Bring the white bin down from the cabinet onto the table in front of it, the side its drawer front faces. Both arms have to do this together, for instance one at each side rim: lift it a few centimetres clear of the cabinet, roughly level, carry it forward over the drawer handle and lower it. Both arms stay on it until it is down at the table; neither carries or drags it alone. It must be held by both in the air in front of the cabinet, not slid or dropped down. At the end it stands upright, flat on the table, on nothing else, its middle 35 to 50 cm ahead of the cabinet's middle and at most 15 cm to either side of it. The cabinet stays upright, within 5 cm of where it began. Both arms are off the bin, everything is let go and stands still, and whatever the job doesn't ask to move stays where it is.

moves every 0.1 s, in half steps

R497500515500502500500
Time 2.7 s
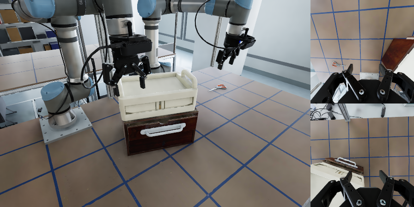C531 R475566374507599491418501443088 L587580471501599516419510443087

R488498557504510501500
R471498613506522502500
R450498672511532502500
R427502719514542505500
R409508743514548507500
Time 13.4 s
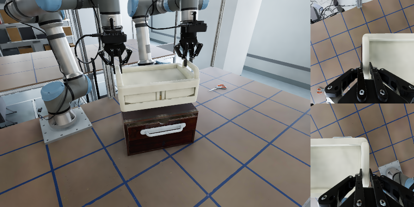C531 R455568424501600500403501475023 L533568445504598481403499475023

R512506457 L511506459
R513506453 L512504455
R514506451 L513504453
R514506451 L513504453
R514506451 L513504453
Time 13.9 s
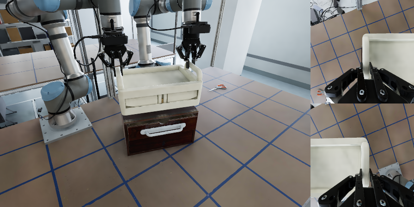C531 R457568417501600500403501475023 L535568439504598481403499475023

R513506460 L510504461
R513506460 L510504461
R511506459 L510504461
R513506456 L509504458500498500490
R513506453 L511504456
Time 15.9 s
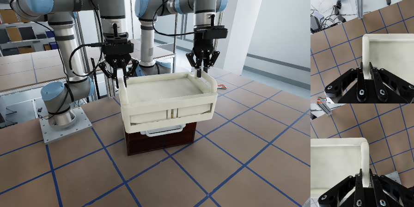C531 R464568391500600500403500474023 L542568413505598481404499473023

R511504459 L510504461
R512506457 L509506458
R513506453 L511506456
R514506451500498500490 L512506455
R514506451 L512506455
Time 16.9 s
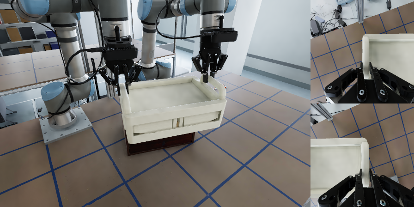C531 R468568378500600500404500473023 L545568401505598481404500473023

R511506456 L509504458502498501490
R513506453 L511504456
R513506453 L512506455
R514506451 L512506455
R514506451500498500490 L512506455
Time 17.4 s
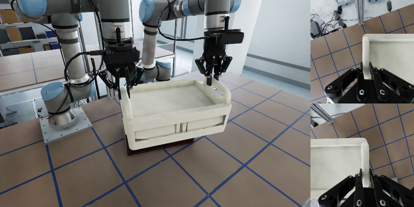C531 R470568372500600500404500473023 L547568394505598481404499472023

R512506450 L513506453
R510506461 L509506462
R510506461 L509506462
R510506461 L510506461
R511506456 L509506458
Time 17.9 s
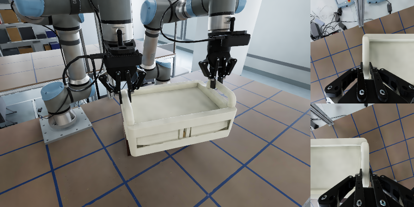C531 R472568365500600500404500473023 L549568388505598481404499472023

R513508453 L511506456
R511508452 L512508455
R512508450 L512508455
R512508450 L512508455
R512508450 L512508455500498500490
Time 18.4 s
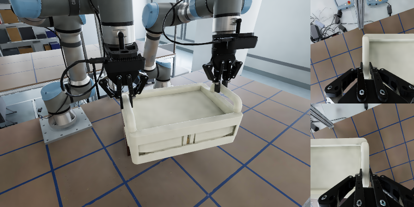C531 R474568358500600500404500472023 L551568382505598481404499472023

R511508459 L509506462
R510510461 L509510462
R510514461 L509514462
R511516459500498500490 L511516459
R512520455 L511518456
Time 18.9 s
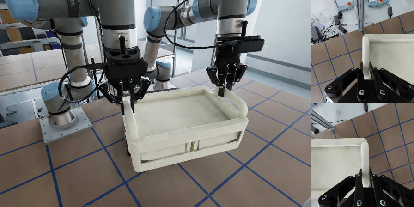C531 R475569352500600500404500472023 L552569376505598481404499471023

R513520453 L512520455
R513520453 L512520455
R513522453 L512520455
R513522453 L512520455
R509518462 L508518464
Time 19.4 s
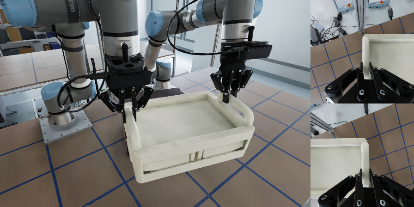C531 R477571346500600500404500472023 L554571369505598481404499471023

R509524465 L508522467
R508528467 L507528468
R508534467 L507534468
R509538465 L507538468
R508540464 L508540467
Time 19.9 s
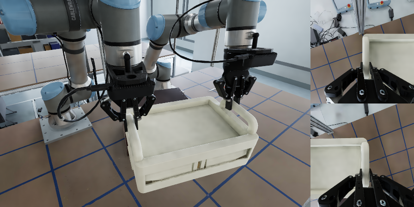C531 R479575341500600500404500472023 L555575365505598481404499471023

R508540464 L508540467
R508540464 L508540467
R509542462 L509540465
R508534471 L506532473
R507536476 L506536477
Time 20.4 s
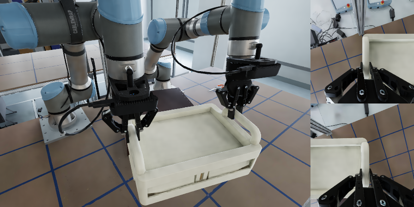C531 R480580336500600500404500472023 L557580360505598481404499471023

R504540481 L505540482
R502546482 L504544483
R503550485 L503550485
R503554485 L502554487
R503556485 L502554487
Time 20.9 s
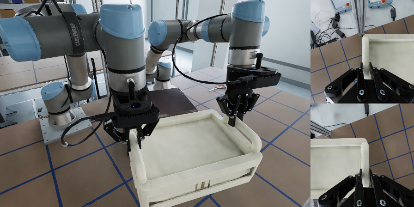C531 R481585334500600500404500472023 L557585358505598481404499471023

R503556485 L502556487
R503556485 L502556487
R501546488 L501546488
R500546490 L500546493
R499548494 L499548494
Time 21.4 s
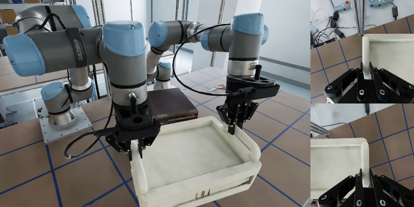C531 R481592332500600500404500472023 L558592356505598481404499471023

R498552496 L499552497
R499554497 L499554497
R498556499 L498556499
R498556499 L498556499
R498556499 L498556499
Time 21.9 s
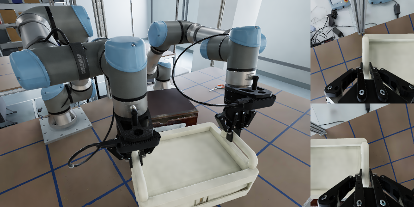C531 R481599332500600500404500472023 L558599356505598481404499471023

R498556499 L498556499
R498548499 L498546499
R498548499 L500546500
R498550499 L500546500
R498552499 L500550500
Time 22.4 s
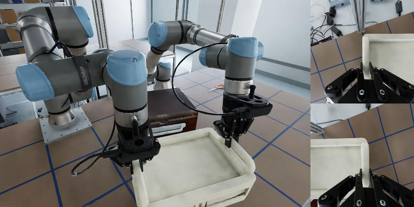C531 R481605331500600500404500472023 L558605356505598481404499471023

R497556501 L500554500
R497556501 L497556501
R497558501 L497556501
R497558501 L499556502
R497558501 L499556502
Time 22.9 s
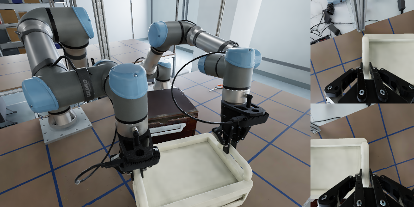C531 R481612331500600500404500472023 L558613356505598481404500471023

R497548501 L499548502
R497546501 L500546500
R497544501 L500544500
R497544501 L500542500
R497542501 L499540502
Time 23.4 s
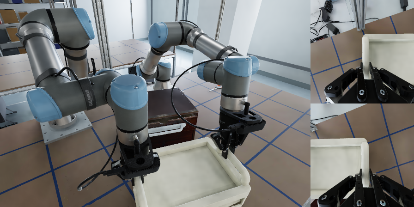C531 R481618331500600500404500472023 L558619356505598481404500471023

R497540501 L499538502
R497538501 L499536502
R497534501 L499534502
R497532501 L499532502
R496530502 L499530502
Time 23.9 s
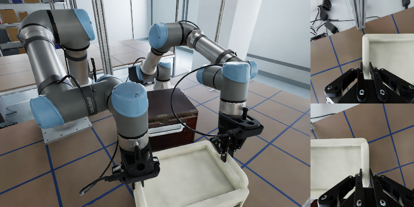C531 R481623331500600500404500472023 L558623356505598481404500471023

R498528503 L499528502
R498526503 L499526502
R498524503 L500524500
R497522501 L500522500
R497520501 L500520500
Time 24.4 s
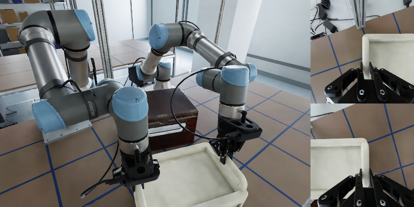C531 R481625331500600500404500472023 L558625356505598481404500471023

R497520501 L499518502
R498518503 L499518502
R498518503 L499516502
R498516503 L499516502
R498516503 L499516502
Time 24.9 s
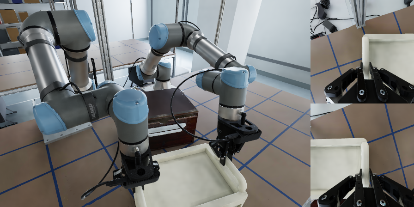C531 R481627331500600500404500472023 L558627356505598481404500471023

R498516503 L499516502
R498516503 L499516502
R498516503 L499516502
R496516502 L499516502
R496516502 L499516502
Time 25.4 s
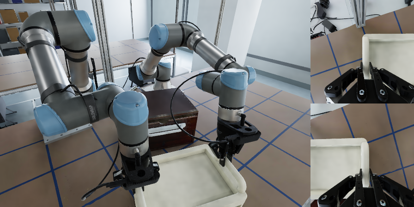C531 R481628331500600500404500472023 L558628356505598481404500471023

R498516503 L499516502
R499516502 L499514502
R499514502 L499512502
R499512502 L499510502
R498510503 L499510502
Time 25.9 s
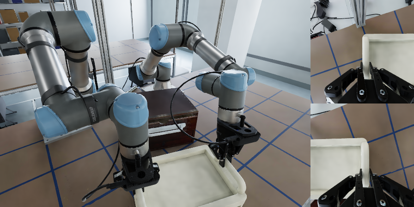C531 R481629331500600500404500472023 L558629356505598481404500471023

R498508503 L499508502
R498506503 L499506502
R499504502
hold
hold
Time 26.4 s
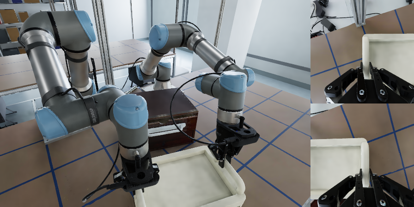C531 R481630331500600500404500472023 L558631356505598481404499471023

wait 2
R498500499 L501500498
R498502499 L501502498
R498504499 L501504498
R500506500 L501506498
R500508500 L503506499
R500510500 L502508501
R500512500 L502510501
R500500500 L500500500
hold
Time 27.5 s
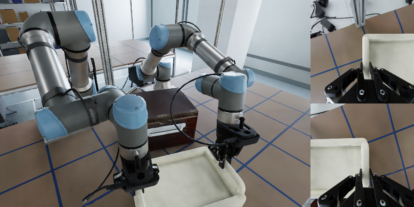C531 R481630331501600499404500472023 L558631355505598481404499471023

R499498502
R499496502
hold
hold
hold
hold
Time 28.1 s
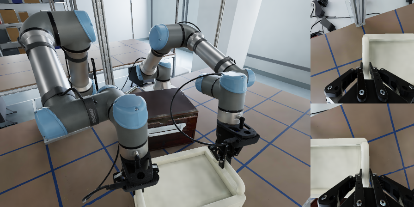C531 R481630332500600500404500472023 L558631356505598481404499471023

R501498498498500499540 L501500498500500500540
R501498498498500499540 L501500498500500500540
R501458498498500499540 L500460500500500500540
R500418500498500499540 L500422500500500500540
R500378500500500500540 L499380502500500500540
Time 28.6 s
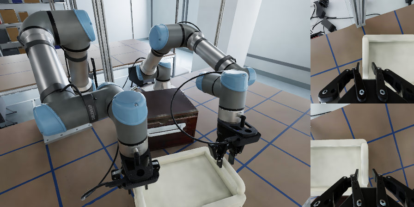C531 R481626331501600499404500472055 L558628355505598482404499471052

R500348500500500500540 L499344502498500499540
R499376502500500500525 L499372502498500499527
R501412503500500500524 L499408502500500500525
R501450503500500500515 L496444502500500500522
R501474503 L497470501499500502510
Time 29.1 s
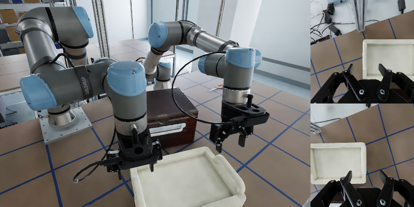C531 R481610331501600499404500472088 L558611355505598481404500471086

R502488501 L497484501
R502494501 L497490501
L497494501
hold
hold
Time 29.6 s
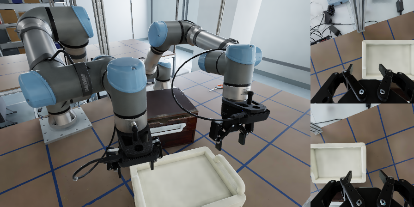C531 R481608331501600499404500472088 L558609355505598481404499471087

hold
L502504501
L500504500
hold
hold
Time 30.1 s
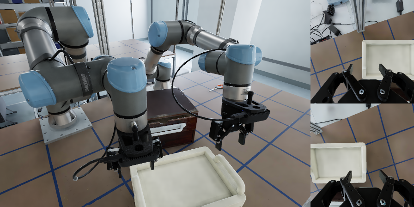C531 R481608331501600499404500472088 L558610356505598481404499471087

hold
hold
hold
hold
hold
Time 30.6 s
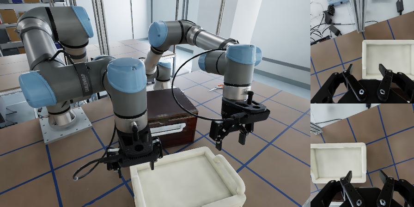C531 R481609331501600499404500472088 L558610356505598481404499471087

hold
hold
hold
hold
hold
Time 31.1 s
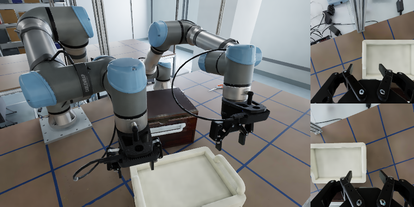C531 R481609331501600499404500472088 L558610356505598481404499471087

done
